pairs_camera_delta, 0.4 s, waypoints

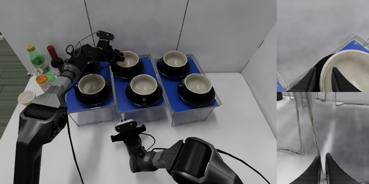R -62 132 772, -32 -49 81, 94 -27 21, 5. L -90 -172 802, 47 -19 86, 85 35 -39, 21. Camera 732, 0 -61 -79

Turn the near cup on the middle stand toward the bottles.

R: position x=+0 y=+0 z=+0 rotation rx=+0.1 ry=+0.0 rz=+0.1 grip=-5 | L: position x=-2 y=-2 z=-12 rotation rx=+0.0 ry=-0.3 rz=+0.2 grip=+1
